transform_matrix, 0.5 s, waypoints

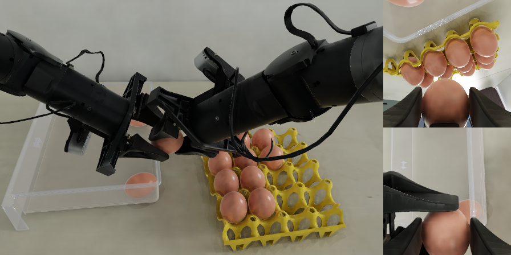R 354 30 139, 33 65 -68, 7 -74 -67, 42. L 358 43 131, 4 -78 -63, 94 -19 29, 42. Camera 14 3 457, 75 -1 -66, -1 -100 1
right matrix: 0.941 0.067 0.332 0.354 -0.178 -0.735 0.654 0.030 0.288 -0.674 -0.680 0.139; gripper: 0.042
left matrix: 0.346 0.938 0.038 0.358 0.602 -0.191 -0.775 0.043 -0.720 0.291 -0.631 0.131; gripper: 0.042

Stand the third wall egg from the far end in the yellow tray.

right matrix: 0.941 0.067 0.333 0.354 -0.179 -0.735 0.654 0.029 0.289 -0.675 -0.679 0.139; gripper: 0.037
left matrix: 0.346 0.938 0.038 0.358 0.602 -0.191 -0.775 0.046 -0.720 0.291 -0.631 0.133; gripper: 0.055
